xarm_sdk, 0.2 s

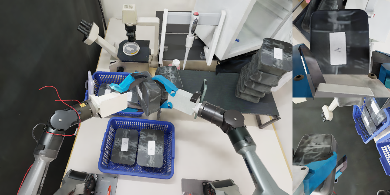R 302 6 356, 51 84 -20, -37 0 -93, 92. L 284 51 368, 66 -71 -26, 36 0 93, 126. Camera -81 7 915, 53 3 -85, 6 -100 0
right.set_servo_cartesian([301.7, 5.5, 356.4, -102.3, 18.3, -35.2])
right.set_gripper_position(619)
left.set_servo_cartesian([283.8, 51.4, 368.3, 105.5, 14.9, 47.2])
left.set_gripper_position(846)

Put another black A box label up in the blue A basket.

right.set_gripper_position(528)
left.set_servo_cartesian([293.6, 36.4, 364.5, 106.3, 15.1, 47.8])
left.set_gripper_position(850)
